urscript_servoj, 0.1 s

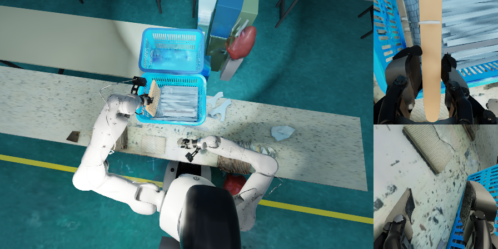R joints 15 -63 -29 -106 -68 -10 -19, 299 134 107, -18 90 -39, 49 43 76, 60. L joints 120 38 -136 -78 -35 12 -65, 549 354 311, 49 -13 -86, -6 -99 11, 22. Camera 299 81 1013, 17 3 -98, 15 -99 0
servoj([0.2681, -1.0986, -0.5106, -1.8417, -1.1850, -0.1663, -0.3325]) # right
rq_move(128) # right
servoj([2.0962, 0.6586, -2.3778, -1.3644, -0.6158, 0.2064, -1.1352]) # left
rq_move(209) # left

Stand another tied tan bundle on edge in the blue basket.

servoj([0.2625, -1.1372, -0.5098, -1.8357, -1.2152, -0.1424, -0.2907]) # right
rq_move(127) # right
servoj([2.1367, 0.6947, -2.3722, -1.2867, -0.6236, 0.2244, -1.1311]) # left
rq_move(255) # left
